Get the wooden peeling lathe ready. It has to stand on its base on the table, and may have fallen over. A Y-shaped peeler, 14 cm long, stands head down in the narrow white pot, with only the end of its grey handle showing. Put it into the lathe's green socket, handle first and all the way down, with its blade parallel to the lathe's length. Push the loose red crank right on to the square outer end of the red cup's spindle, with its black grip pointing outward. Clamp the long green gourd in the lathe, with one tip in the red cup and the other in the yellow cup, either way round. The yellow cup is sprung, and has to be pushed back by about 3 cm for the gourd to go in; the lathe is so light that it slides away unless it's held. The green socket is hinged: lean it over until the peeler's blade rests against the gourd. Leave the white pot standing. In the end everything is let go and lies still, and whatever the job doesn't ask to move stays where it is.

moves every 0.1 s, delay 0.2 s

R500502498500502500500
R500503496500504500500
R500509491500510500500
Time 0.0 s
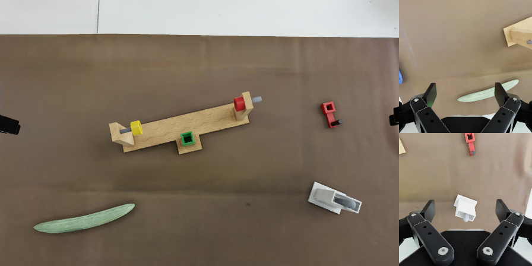C582 R611629275501600498600499499087e612579159 L396639273497600495599503484087e407579157

R500514486500516500500
R500519479501521500494
R500521473502525500494
R500521467502527500492
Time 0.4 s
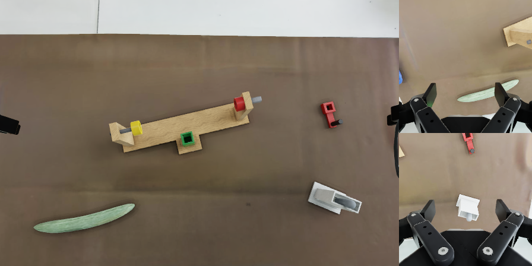C582 R611632274501600497599499489087e612579158 L396639273497600495599503484087e407579157

R500521464502528500500
R500521463502528500495
R500522463503528500500
R500523464503528500494
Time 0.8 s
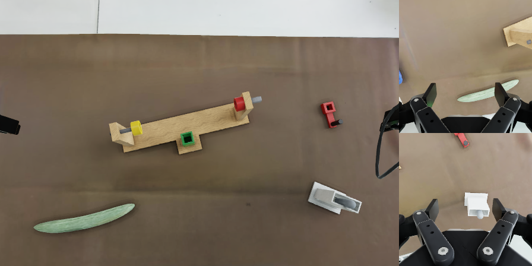C582 R611637270501600496594498467079e612578153 L396639273497600495599503484087e407579157

R500523464503528499500
R499523465503528499495
R499523465503528499500
R499523466503528500495
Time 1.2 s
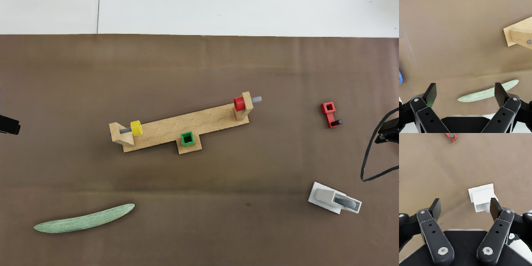C582 R612645261500600496579498439073e613577144 L396639273497600495599503484087e407579157

R500522466503529500500
R499522466503529500494
R499522466503529500500
R498522466504529500494
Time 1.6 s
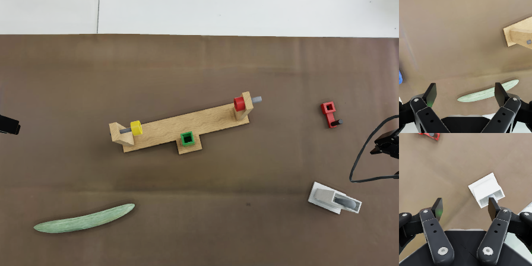C582 R612652254500600496559497419068e612577136 L396639273497600495599503484087e407579157

R498522466504529500500
R498521466504529500495
R498521466504529500500
R499521467504529500495
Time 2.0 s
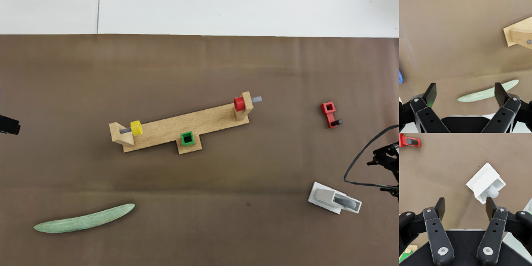C582 R612659246500600497533497406062e611577129 L396639273497600495599503484087e407579157

R499521467504529500500
R499521467504529500494
R499520469504527499500
R500514475504521499500
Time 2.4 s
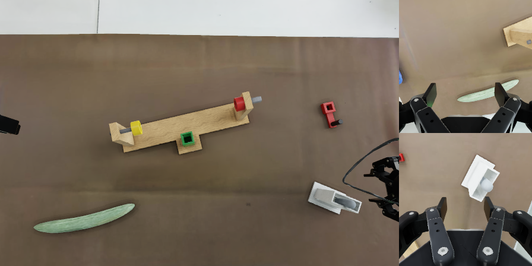C582 R612666239500600497505497400057e609578122 L396639273497600495599503484087e407579157

R500512478504518499500
R500510480504517500500
R500509482504516500500
R500508483504514499500
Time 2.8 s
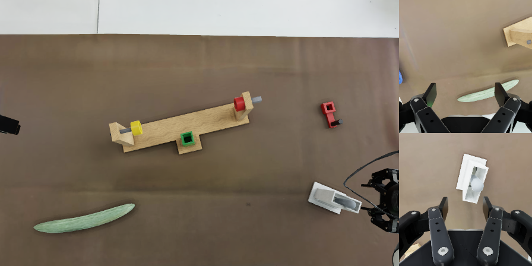C582 R611671233500600497486497401054e608580117 L396639273497600495599503484087e407579157

R500505487504510499500
R500504488503509499500
R500503488503509500500
R500504488503510500500
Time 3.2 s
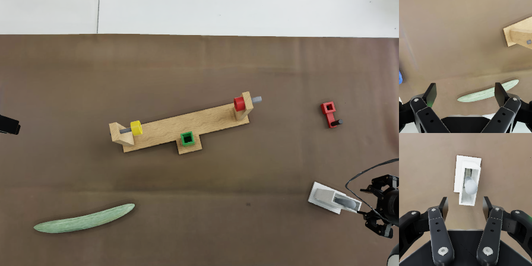C582 R611674230500600498473498404054e606581114 L396639273497600495599503484087e407579157

R500505487504510499500
R500503489504508499500
R500501491504506499500
R500499493504504499500
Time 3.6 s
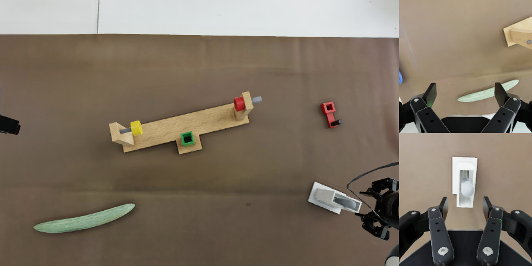C582 R611676228499600497466497406054e605581113 L396639273497600495599503484087e407579157

R500498494504503499500
R500498495504503499500
R500498495503502499500
R501498495503502499500
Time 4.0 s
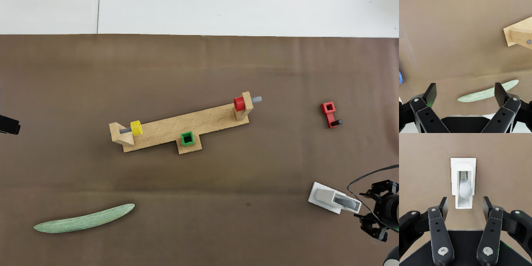C582 R611676227500600498463498407054e605582111 L396639273497600495599503484087e407579157

R501498495
R500498497
hold
hold
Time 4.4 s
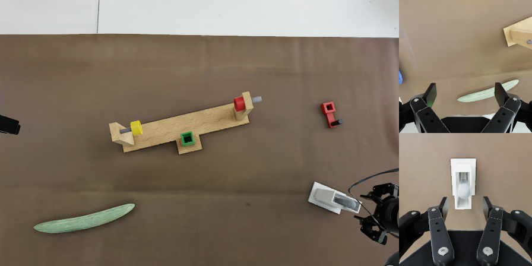C582 R611676226500600500461500408054e603583109 L396639273497600495599503484087e407579157

R500501502
R500501502
R500501502
R500501502
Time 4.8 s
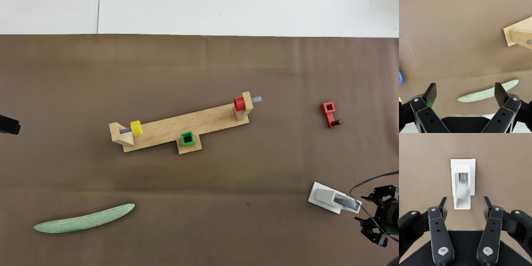C582 R611676225501600501461501408054e603584107 L396639273497600495599503484087e407579157

R500501502
R500501502
R500501502
R500505503
R500509503
R500517503499499501494
R500523503499499501494
R500522502499499501495
R500521501500499501496
R499517501
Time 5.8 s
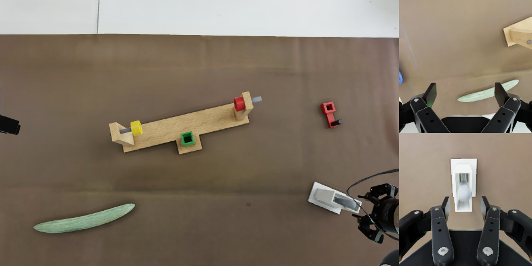C582 R612680226500600501461501408048e603583109 L396639273497600495599503484087e407579157

R499515500
R499513500
R499510500
R498510500
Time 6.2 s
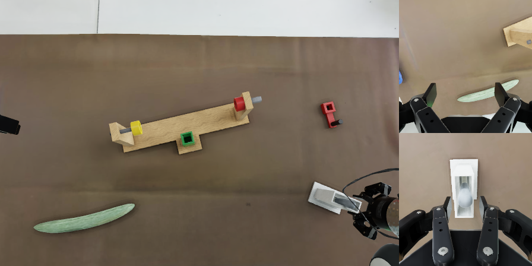C582 R612685226500600501460501408044e604582112 L396639273497600495599503484087e407579157

R498510500
R498511500
R498508500
R498506500
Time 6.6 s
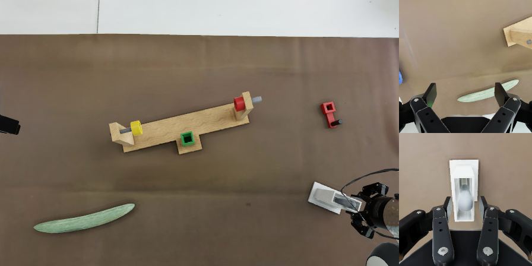C582 R612687226500600501460501408044e604581112 L396639273497600495599503484087e407579157

R498503500
R498502500
R498501500
R498501500
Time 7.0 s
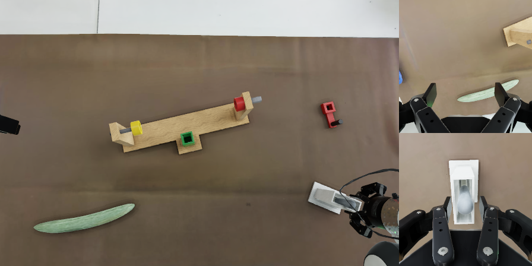C582 R612689226500600501460501408044e604581113 L396639273497600495599503484087e407579157

R498501500
R498501500
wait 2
R500500500500500500460
R500500500500500500460
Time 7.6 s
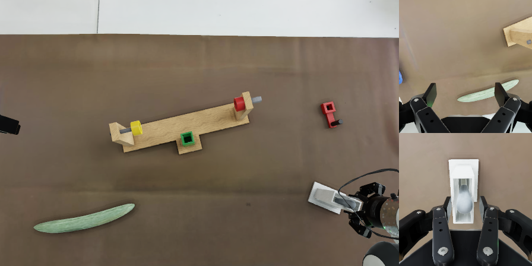C582 R612689226500600501462501408044e604581113 L396639273497600495599503484087e407579157

R500500500500500500460
R500500500500500500472
R500500500499500500477
R500500500499500500477
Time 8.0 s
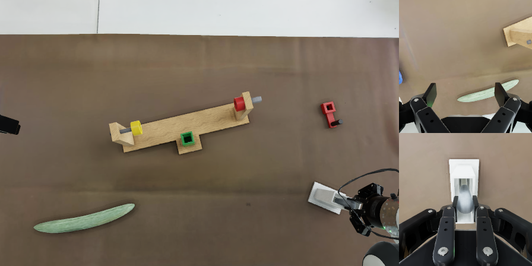C582 R612689226500600501462501408023e604581113 L396639273497600495599503484087e407579157

R500500500499500500477
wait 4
R500496500
R500493500
R500482500
R500472501
R501458501 L504500498500499498500
R502449500 L507501497501499496500
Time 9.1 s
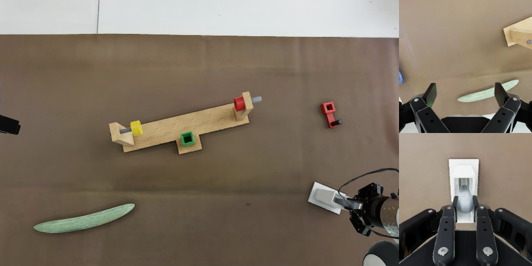C582 R611688226499600500462500408023e604581113 L396639273497600495599503484087e407579157

R503457499 L507501497501499496500
R505453497 L517501492501497491500
R506451495502501498490 L525502488502496486500
R507457494502501498490 L523502487502496487500
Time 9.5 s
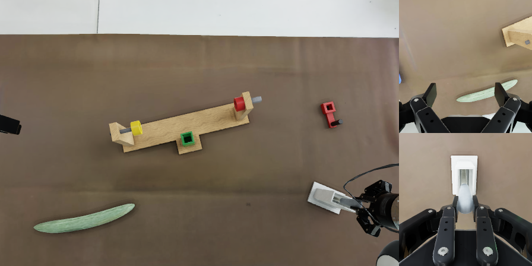C582 R610678228498600499463498407023e604581113 L397639273498600495599501484087e407579157

R508452494503501498490 L527502482503494484492
R509449493502502498490 L533501478504493481492
R509456493502502498490 L529500479504494483492
R509452493502501498490 L532500475504493481495
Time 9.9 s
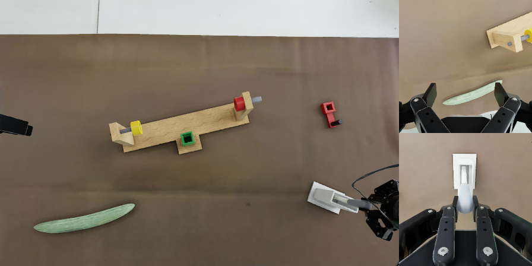C582 R609668228498600499463498407023e603582111 L405640272512599496598488487083e407578155

R509450493502501498490 L536500474505492479500
R509459492 L530500478504493483500
R504462493503498500490 L532501476504493481500
R498466494504495502490 L537501474505493479500
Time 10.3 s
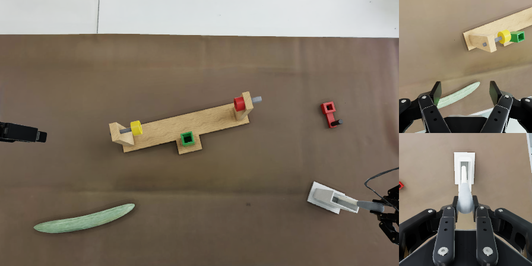C582 R609656229497600499463499407023e603583109 L415641268530595499595470492074e407577149

R498474493503495502490 L529500479505494483500
R487479494505492507490 L531501476505494482492
R477484495507488511490 L536500475505493479492
R480488494506489509490 L530499479505495483493
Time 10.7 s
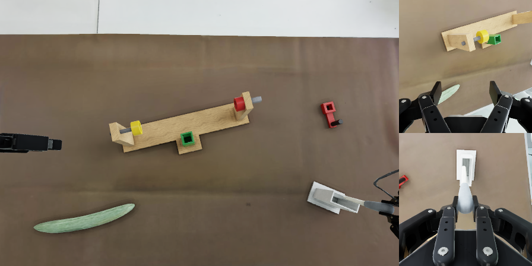C582 R608649229496600501467500406023e604583109 L424642263547588503588453497074e407577142

R477489495508488510490 L532501477505494481500
R473490496509486512490 L537500475505493479500
R478491496509489510490 L530499479505494483500
R477493496509488511490 L532500476505493482492
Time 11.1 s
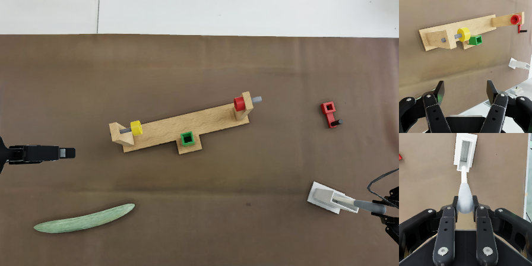C582 R601647230485599503479500402023e606583108 L434642259562578508579438501067e408576135

R473494496510486513490 L536498475506493479492
R479495496509489510490 L529497479505494483492
R477495496510488511490 L531499477505493481495
R473494496510486513490 L535498476505492479500
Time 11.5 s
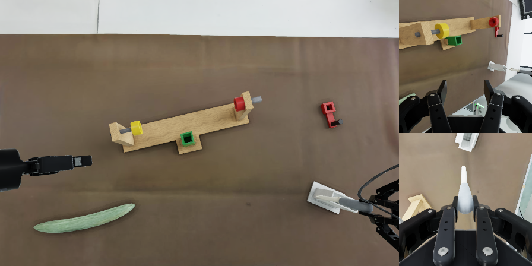C582 R593645231473596505493503400023e609583107 L444643255574565514566425503059e408577129

R478494495509489511490 L528497480505494483500
R476494496509488512490 L530499476505493482500
R473494497510486513490 L533497475505492479500
R479494497508489510490 L526496479505493483500
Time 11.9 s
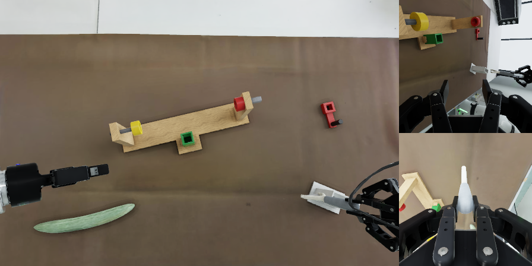C582 R585645231462592506506509401023e612583107 L454644251584551519551414504054e407578123

R477495497509488511490 L528498476504493482492
R473495499509487513490 L531496476505492480492
R478496500508490511490 L525495480504493484492
R476497501508489512490 L528498478504493483495
